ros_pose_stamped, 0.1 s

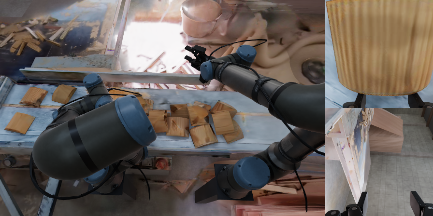R 560 -61 364, 58 81 -4, -5 8 100, 63. L 268 301 115, -16 -14 -98, 65 -76 0, 60. Camera -158 44 1037, 50 1 -86, 4 -100 1
right_pose: {position: {x: 0.5600, y: -0.0605, z: 0.3636}, orientation: {x: 0.190, y: 0.695, z: 0.651, w: 0.239}}
right_gripper: {position: 0.0626}
left_pose: {position: {x: 0.2681, y: 0.3011, z: 0.1155}, orientation: {x: 0.933, y: 0.343, z: -0.101, w: 0.038}}
left_gripper: {position: 0.0598}

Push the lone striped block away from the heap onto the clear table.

right_pose: {position: {x: 0.5599, y: -0.0606, z: 0.3636}, orientation: {x: 0.190, y: 0.695, z: 0.651, w: 0.239}}
right_gripper: {position: 0.0624}
left_pose: {position: {x: 0.2811, y: 0.3122, z: 0.1162}, orientation: {x: 0.933, y: 0.343, z: -0.100, w: 0.037}}
left_gripper: {position: 0.0597}
